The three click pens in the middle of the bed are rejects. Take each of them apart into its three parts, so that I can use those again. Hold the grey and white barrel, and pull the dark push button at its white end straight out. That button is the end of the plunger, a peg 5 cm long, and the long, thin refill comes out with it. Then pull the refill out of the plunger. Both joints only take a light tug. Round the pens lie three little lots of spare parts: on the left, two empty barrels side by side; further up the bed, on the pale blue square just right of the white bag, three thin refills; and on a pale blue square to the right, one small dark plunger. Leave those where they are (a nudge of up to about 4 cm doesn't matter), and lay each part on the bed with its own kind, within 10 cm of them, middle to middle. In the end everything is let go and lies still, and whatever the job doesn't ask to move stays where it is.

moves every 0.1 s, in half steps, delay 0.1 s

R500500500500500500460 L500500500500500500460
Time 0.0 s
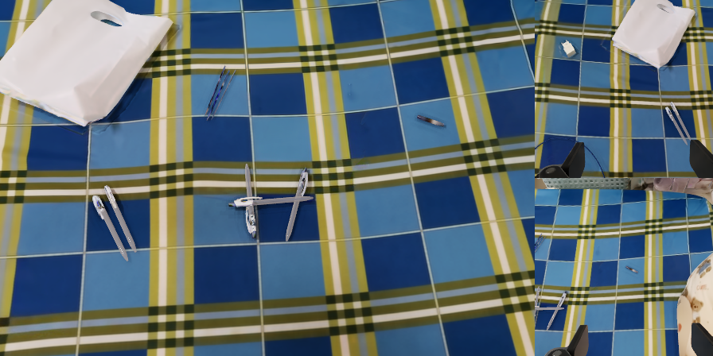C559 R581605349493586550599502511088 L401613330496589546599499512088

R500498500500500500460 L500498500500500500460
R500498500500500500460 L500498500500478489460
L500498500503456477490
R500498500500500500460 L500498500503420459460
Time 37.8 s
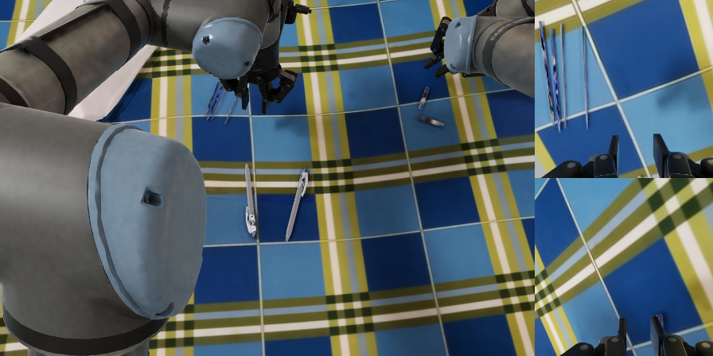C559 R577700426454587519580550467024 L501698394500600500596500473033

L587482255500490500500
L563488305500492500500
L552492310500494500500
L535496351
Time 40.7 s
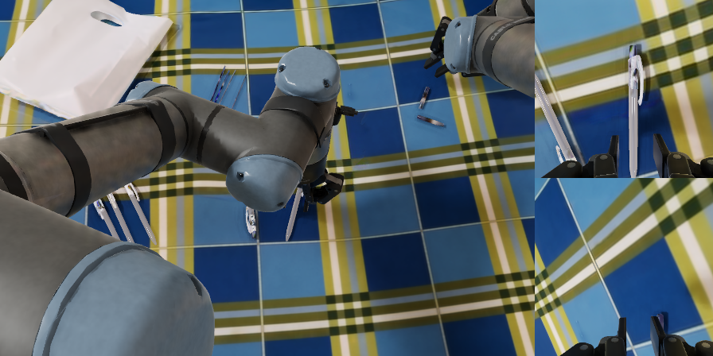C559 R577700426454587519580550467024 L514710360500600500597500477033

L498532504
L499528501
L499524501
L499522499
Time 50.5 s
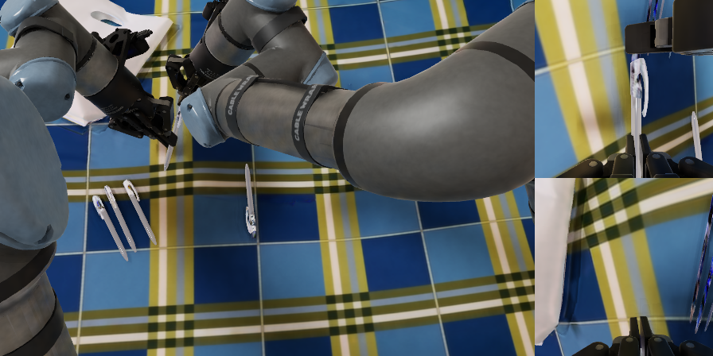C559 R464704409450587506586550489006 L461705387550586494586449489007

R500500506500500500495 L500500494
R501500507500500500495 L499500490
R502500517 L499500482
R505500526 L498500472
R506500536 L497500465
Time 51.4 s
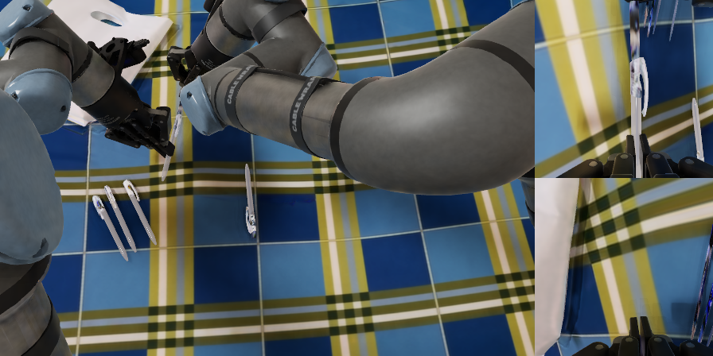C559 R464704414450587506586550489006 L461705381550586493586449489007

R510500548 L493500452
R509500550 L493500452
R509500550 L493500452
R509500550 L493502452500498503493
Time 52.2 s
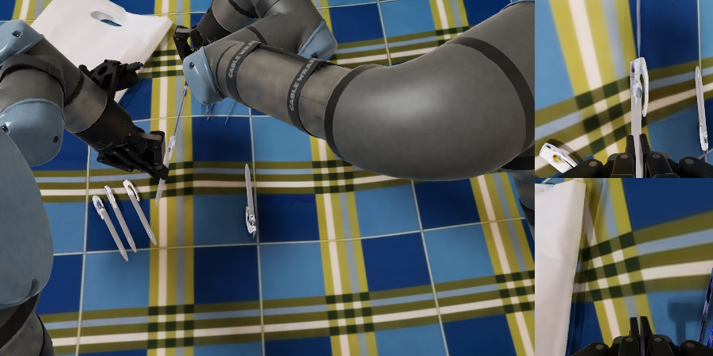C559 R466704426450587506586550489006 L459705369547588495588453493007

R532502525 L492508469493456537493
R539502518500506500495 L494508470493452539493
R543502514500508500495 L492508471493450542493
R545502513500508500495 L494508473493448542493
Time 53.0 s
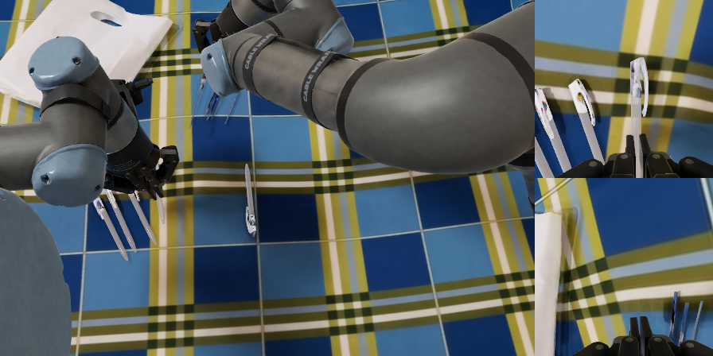C559 R475705430451587508585550484006 L457707362516599501594485532007

R546496511501510501495 L495516477495458535493
R546498511501510501495 L496522484496470525493
R545498510501508501495 L497528489497480517493
R545498510501508499495 L499530493498490510493
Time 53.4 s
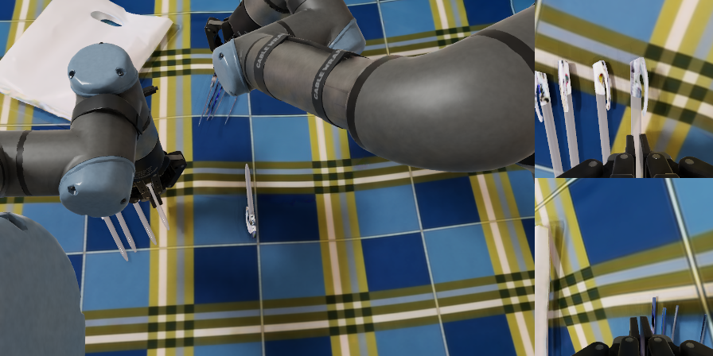C559 R480705432451587510585550481006 L456709359502600500588498547007

R545496510501508499495 L500528497500496506493
R546496511500508500495 L500524497500498503514
R546496511500508500495 L501518499500500500509
R546496511500508500495 L501514499500500500509
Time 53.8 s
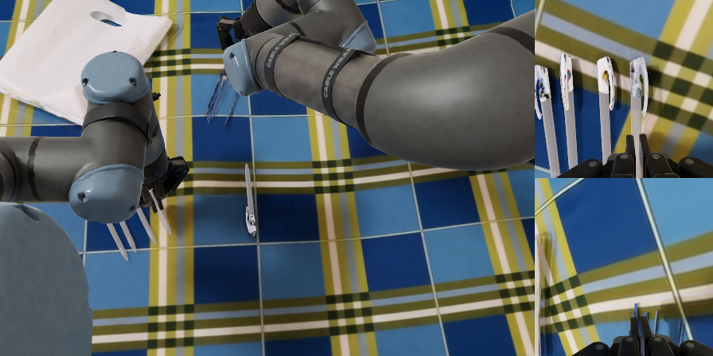C559 R485706433452587512584550479006 L456712359500600500587500548007

R546496511500508500495 L501510499500500500509
R535496508501508501495 L500506500500500500508
R535496508501506501495 L500500500
R532496508501506501495 L500494500
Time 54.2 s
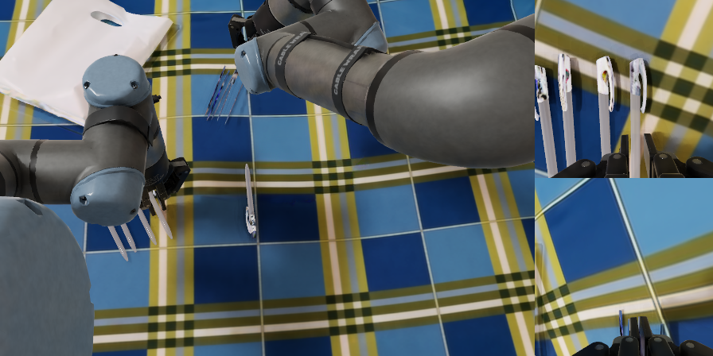C559 R489706434452587513583550476006 L456712359500600501587500548016

R529496508 L500492500
R527492508 L501484499500500500509
R524488511 L500478500500500500508
R521486510500502500495 L501476501500500500508
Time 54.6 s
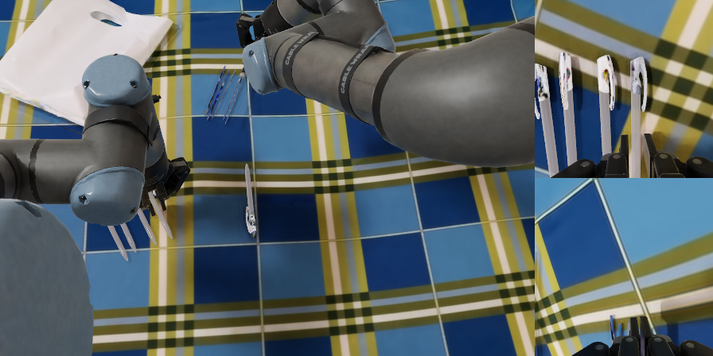C559 R493706435452587515583550475006 L456712359500600500587500548016

R520486509 L501476501500500500508
R514486509 L501480501500500500505
R517480512 L501474501
R521476516 L500466503
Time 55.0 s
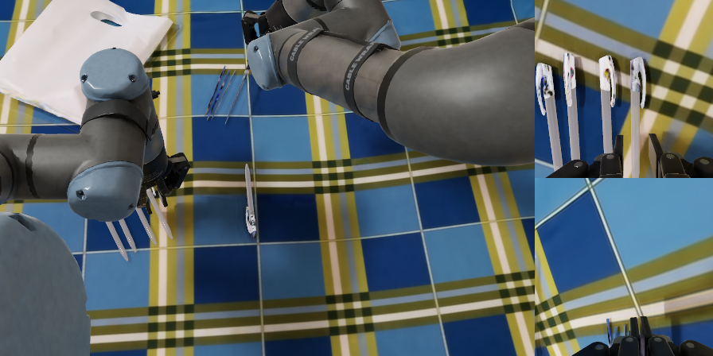C559 R495705436452587515583550474006 L456709359500600500587500548025

R524472519 L500462503
R525470520 L500458503
R521474516 L499466501
R515478513 L500476500
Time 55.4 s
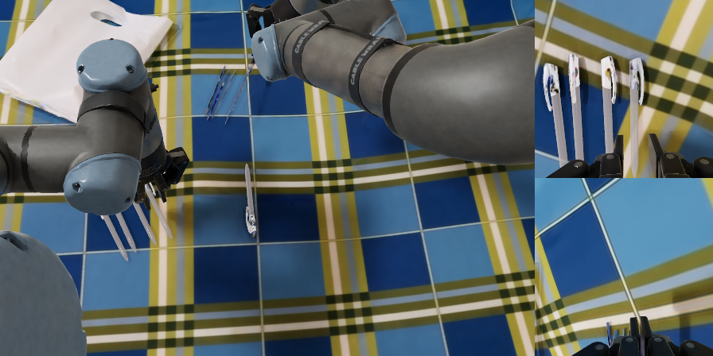C559 R497702438452587515583550474006 L456705359500600500587500548025

R510484507 L500484500
R507488504 L501490501
R506490503 L500494503
R504492502 L500496503
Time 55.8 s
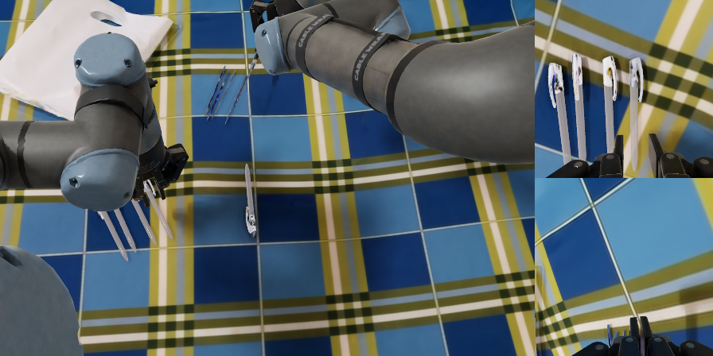C559 R498701439452587515583550474006 L456703359500600500587500548025

R501494501
R501496501
hold
hold
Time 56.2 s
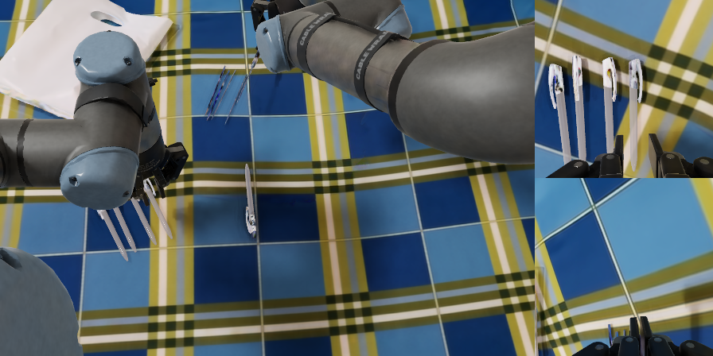C559 R498700439452587515583550474006 L456703359500600500587500548025

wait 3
L503500506499502499500
L513498526497510494500
L527494557496520487500
L546490592495532480500
L563484628494546473500
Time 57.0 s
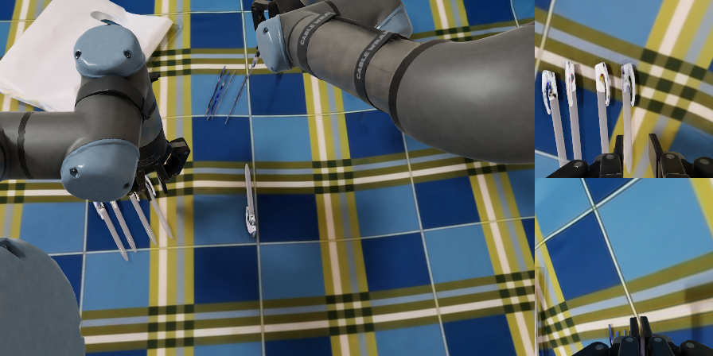C559 R498700439452587515583550474006 L459702363503600499590498544025

L578480658494556464500
L591478678494564459500
L599478689497570453500
L604478691501572449500
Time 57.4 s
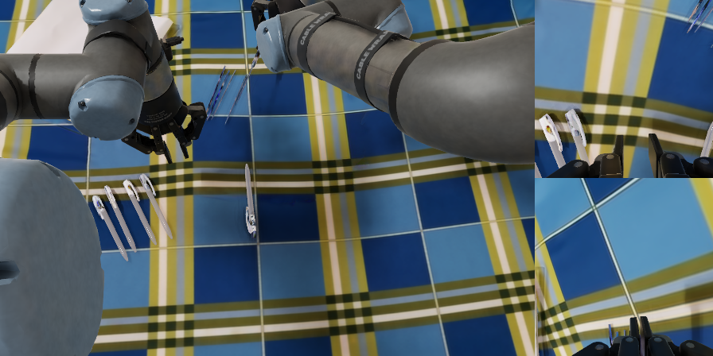C559 R498700439452587515583550474006 L468699382517598494596485522025

L605480687504570449500
L600482675509568448500
L593486660510560452500
L583488637511554456500
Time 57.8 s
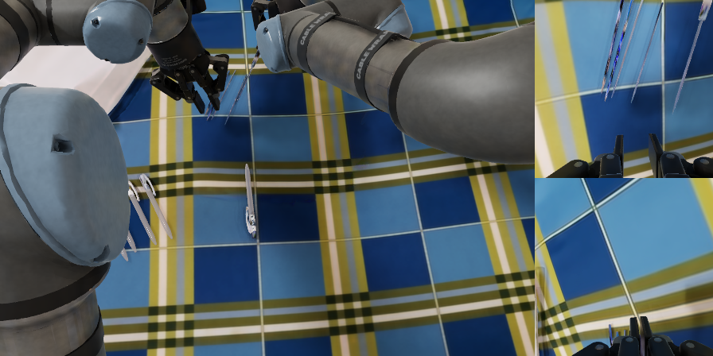C559 R498700439452587515583550474006 L480697405535593488593464493025

L568492609509544463500
L550494579509532472500
L533498549505520482500
L519500526503512489500
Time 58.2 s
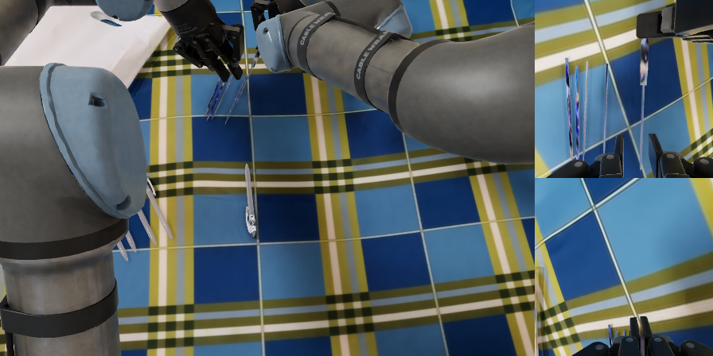C559 R498700439452587515583550474006 L488695417546588485584452476025

L510502513500506494500
L505504506
L503504503
L501504501
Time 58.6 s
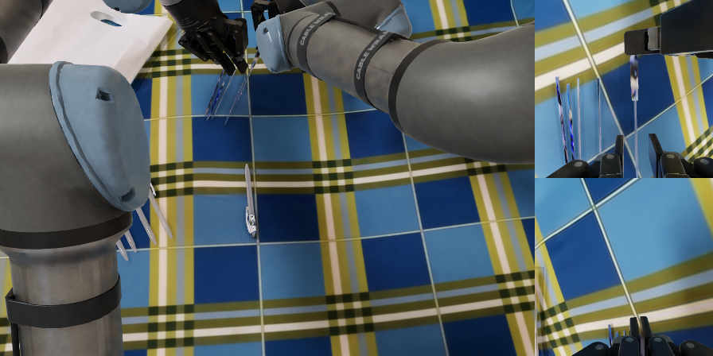C559 R498700439452587515583550474006 L489695419548587485582450474025

hold
hold
hold
hold
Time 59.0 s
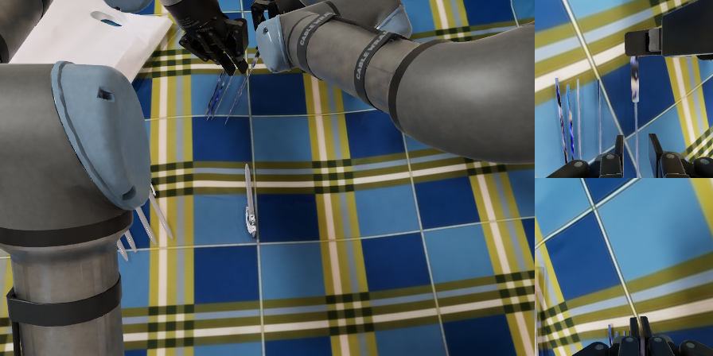C559 R498700439452587515583550474006 L489696419548586484582450474025

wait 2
L503504497
L507508496
L511518495
L516524493
L514524495
L516526493
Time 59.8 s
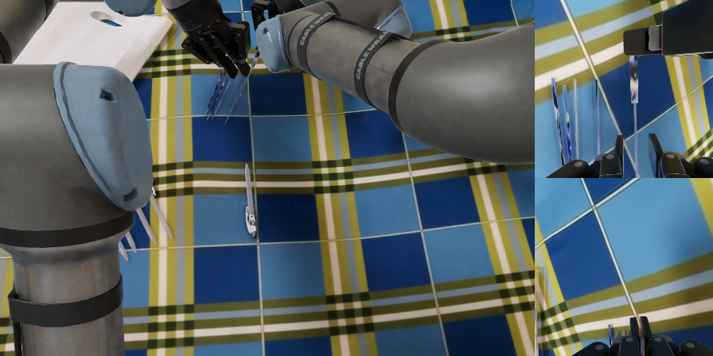C559 R498700439452587515583550474006 L490698419548586484582450474025

L514526495
L513520496
L510518496
L509516497
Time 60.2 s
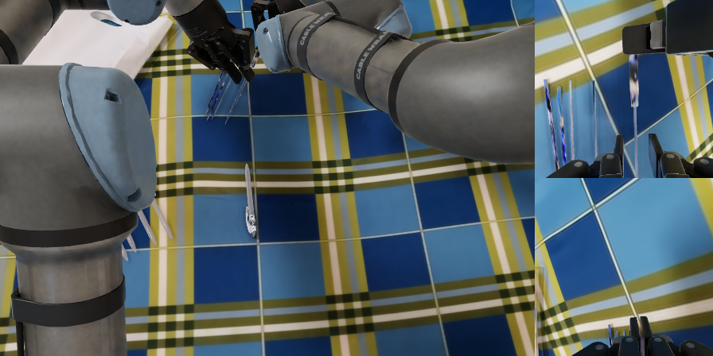C559 R498700439452587515583550474006 L492700418548586484582450474025

L506514497
L504510499
L501506499500500500476
L501504499500500500476
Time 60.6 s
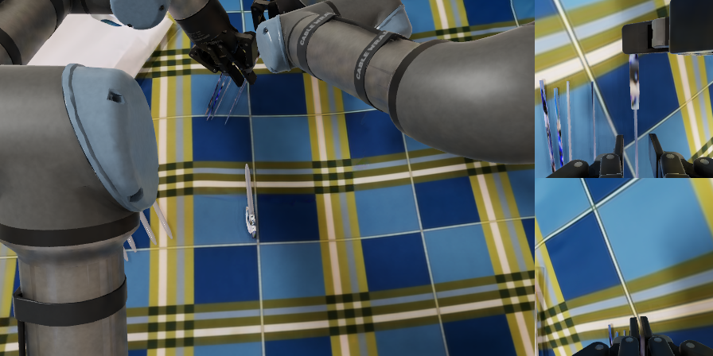C559 R498700439452587515583550474006 L493702418548586484582450474025

L500502500500500500476
hold
R500498500 L499500499500500500483
R501498501 L500498497
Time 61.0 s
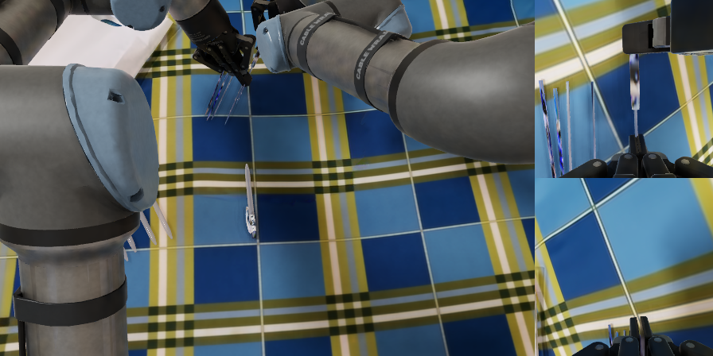C559 R498700439452587515583550474006 L493702418548586484582450474002

R503492509 L496492490
R505486517 L495486483
R506478524 L492478477
R509476530 L489472471
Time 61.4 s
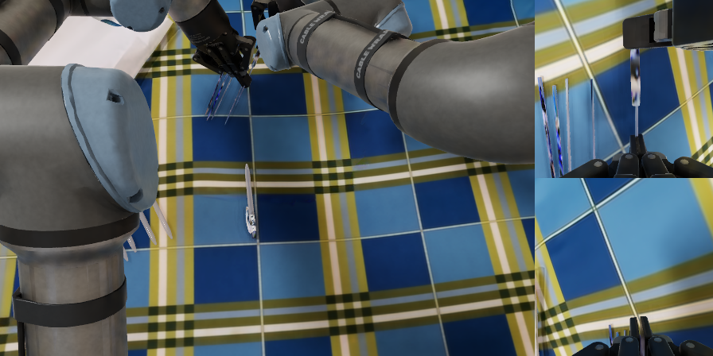C559 R499699440452587515583550474006 L492701416548586484582450474001

R509478530 L491472473
R509480527 L491474476
R507488519 L492480483
R504492513 L495486489
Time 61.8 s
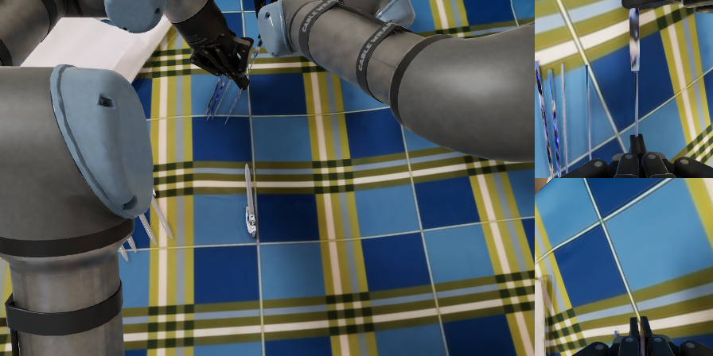C559 R499696443452587515583550474006 L492699413548586484582450474001

R504498507 L496490496
R503500503 L496492498
L497492500
L499494501
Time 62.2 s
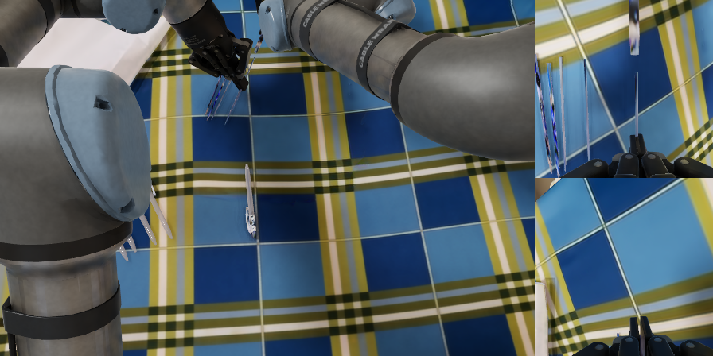C559 R500696444452587515583550474006 L491698412548586484582450474001

L499494501
L499496501
hold
hold
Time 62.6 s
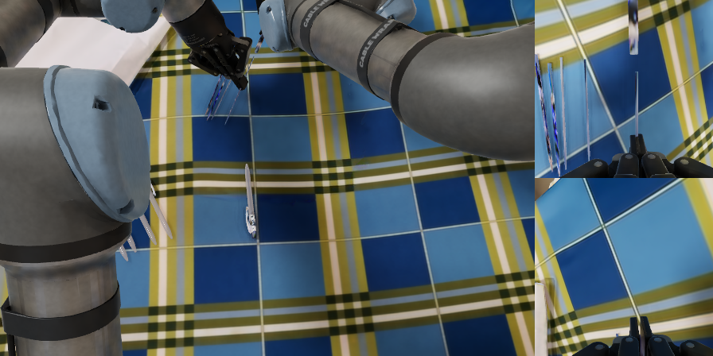C559 R500696444452587515583550474006 L491697412548586484582450474001

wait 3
R550508500499504490495
R679524491495510469495
R845542457486516442495
R821532458487514446495
R754522460488510459495
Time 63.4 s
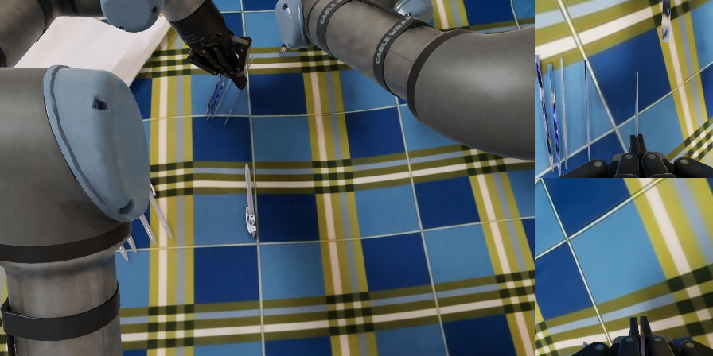C559 R524700443466593514588537469006 L491697412548587484582450474001

R816522415480510447495
R741514429484506460495
R810512385476506448495
R739506406480504461495
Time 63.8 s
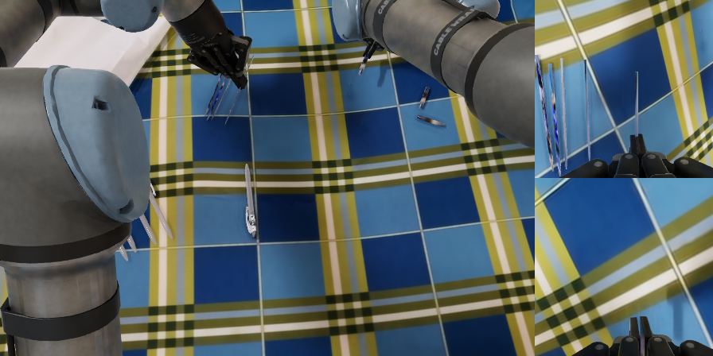C559 R553703436482598509591520464006 L491697413548587484582450474001

R719502403481504466495
R649498431486502477495
R595496452492502486495
R553496472495500491495
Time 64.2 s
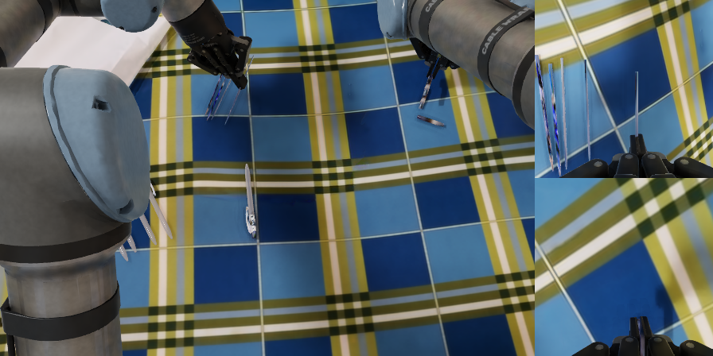C559 R581704424498600501592502462006 L491697412548587484582450474001

R527496485
R513496493
R506496497
R503496497
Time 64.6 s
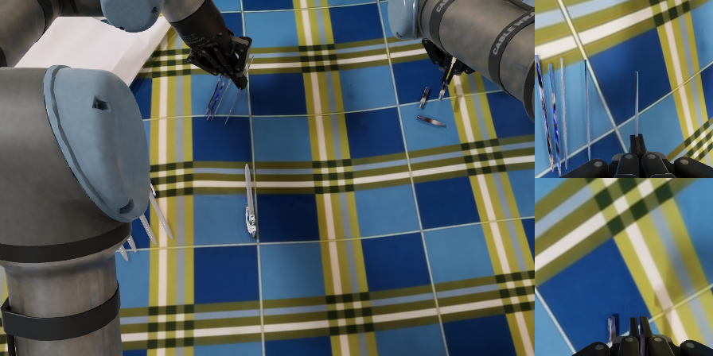C559 R584704423500600500592500462006 L491697412548586484582450474001

hold
hold
hold
hold
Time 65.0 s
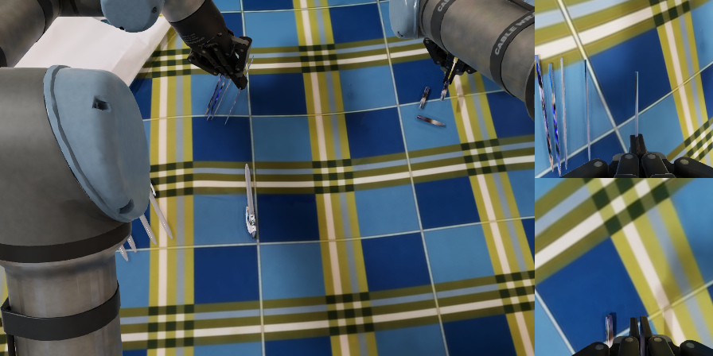C559 R585703422500600500593500462006 L491697413548587484582450474001

hold
R497504503 L500506500503500506499
R497506503 L501512501504500513499
R499510501 L501524504508500526499
R499516501 L503532506512500536499
R499520501 L504540507514500544499
R500524500 L505544509517500550499
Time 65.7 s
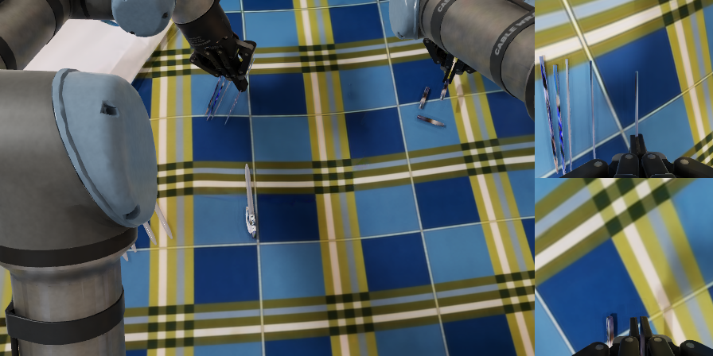C559 R585704423500600500593500462006 L491701413538592487587460472001

R500524500 L504546510518500551499
R499526499 L504548510518500554499
R499526499 L503548509518500551499
R499526499 L503546509516500549499
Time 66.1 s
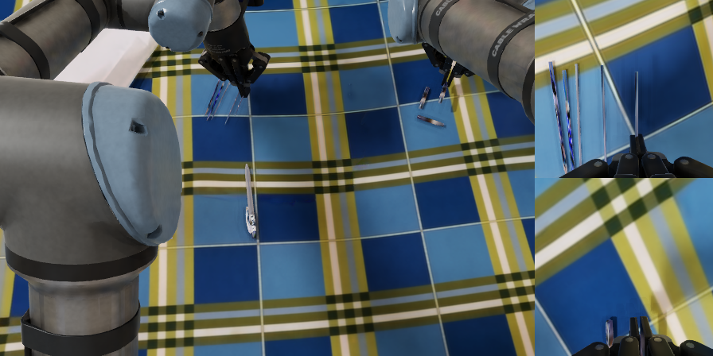C559 R585706423500600500593500462006 L492706414517598494594482470001

R499526499 L503540506513500537499
R500526500 L501536504509500527499
R500522500500500500514 L503528503505500517514
R500520500500500500511 L501522501503500509511
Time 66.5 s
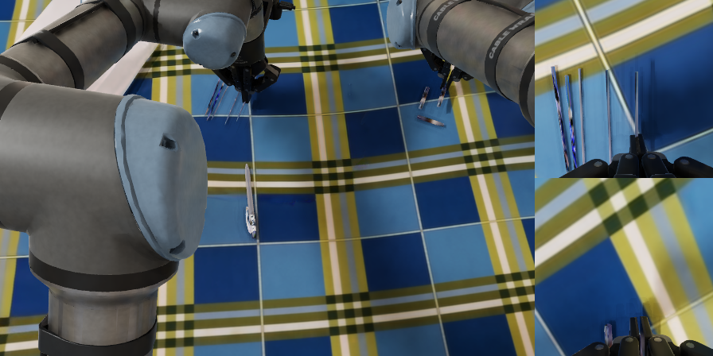C559 R585708423500600500593500462006 L492711415502600499595498469001

R499516499500500500511 L500516500501500504511
R499512499500500500511 L500510500501500501511
R499504499500500500506 L500500500501500501506
R499496499 L500492500
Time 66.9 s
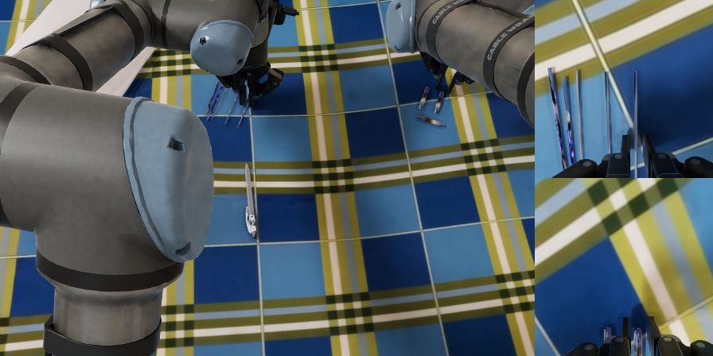C559 R585710423500600500593500462017 L492713415501600500595500469013

R499484499501500504507 L500480500500500500520
R497474500504500510507 L500470500500500500520
R497466500509500524508 L500462500500500500520
R499466501514500539508 L500458500500500500520
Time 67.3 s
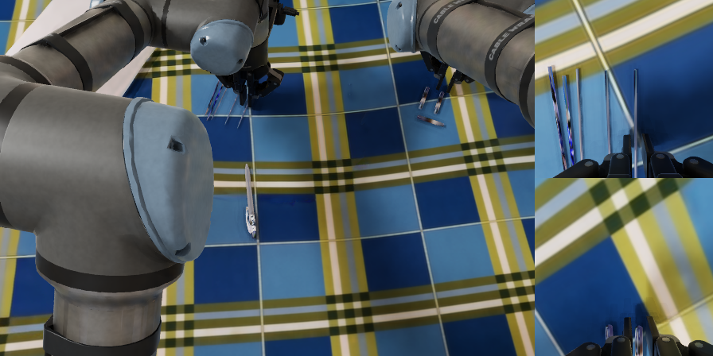C559 R584708423498600501592503462020 L492711415500600500595500469019

R497466503518500549500 L500460500500500500514
R497466503523500556500 L500460500
R496466504524500557500 L500462503
R496464504525500559500 L500462503
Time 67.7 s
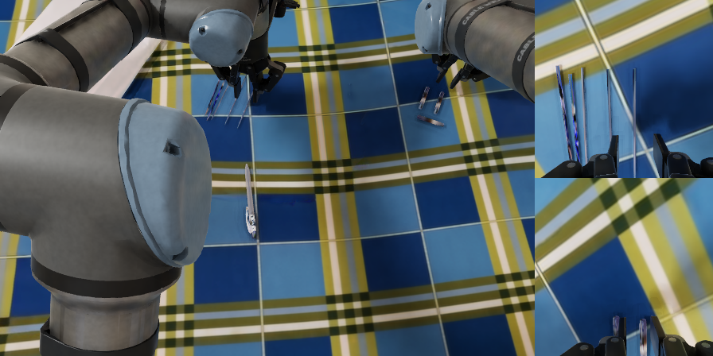C559 R584704423477597509590524463024 L492707415500600500595500469033

R497468503524500552500 L500466503
R499472501520500544500 L500470503
R499482501515500530500 L501478501500526500500
R500488500508500520500 L500484500500552500500
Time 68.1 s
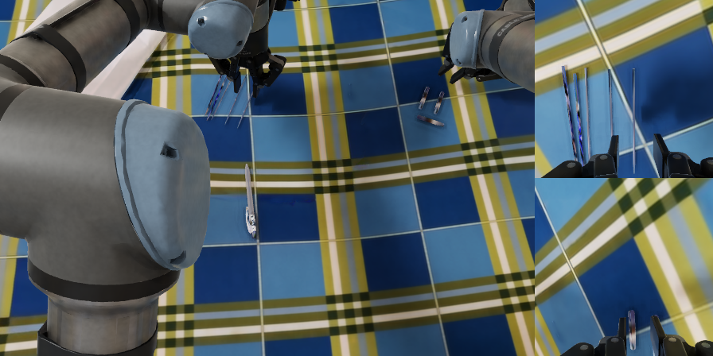C559 R583700423458589518582546466024 L492704415500600499595500469033

R500496500504500510500 L500488500500596500500
L500492500501630499500
R500504500 L499492501501656499500
R500506500 L500494503501672499500
